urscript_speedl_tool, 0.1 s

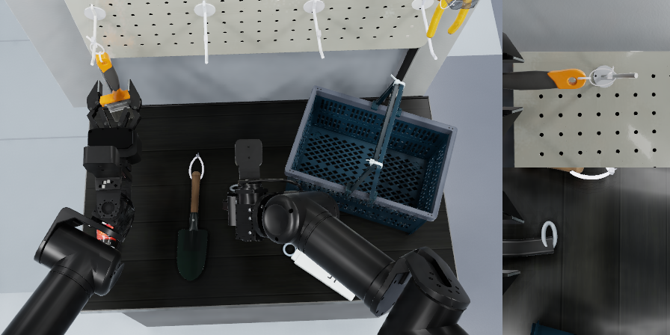R -12 1155 351, -5 94 34, 99 1 11, 45. L -234 895 482, -3 -14 99, 100 -1 3, 46. Camera 1186, 0 94 35, 100 0 0

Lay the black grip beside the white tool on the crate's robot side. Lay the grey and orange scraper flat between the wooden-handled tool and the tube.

speedl(in_tool([0.004, -0.002, 0.009, 0.03, 0.02, 0.00]), a=5) # right
rq_move(255) # right
speedl(in_tool([0.007, 0.002, 0.018, 0.04, 0.01, 0.00]), a=5) # left
rq_move(252) # left
